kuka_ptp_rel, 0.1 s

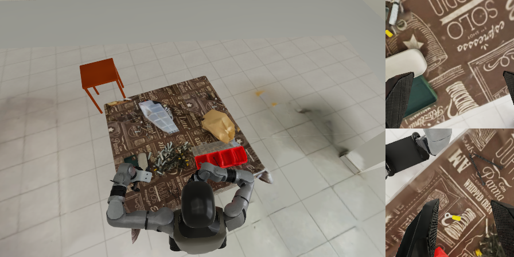R joints -70 -42 52 -30 2 17 81, 175 16 118, -18 40 -90, 40 86 31, 46. L joints -85 104 -83 -1 -22 -9 -82, 213 279 128, -3 -16 -99, -98 17 0, 81. Camera -95 29 1126, 53 -3 -85, -6 -100 0

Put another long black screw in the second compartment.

R: PTP_REL {A1 -3.56, A2 6.72, A3 3.62, A4 8.51, A5 -1.24, A6 -5.14, A7 1.58}
R: GRIP(31.0)
L: PTP_REL {A1 0.08, A2 0.00, A3 0.07, A4 0.00, A5 0.00, A6 0.00, A7 0.00}
L: GRIP(82.1)
